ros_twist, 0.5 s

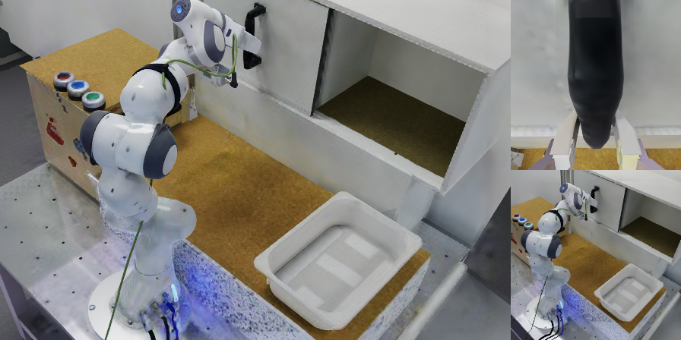R 543 146 414, 82 0 -58, 0 -100 0, 29. Camera -621 -871 1247, 58 48 -66, 67 -74 5

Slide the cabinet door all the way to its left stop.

twist: {linear: {x: 0.000, y: 0.030, z: 0.001}, angular: {x: 0.00, y: 0.00, z: 0.00}}
gripper: {position: 0.000}
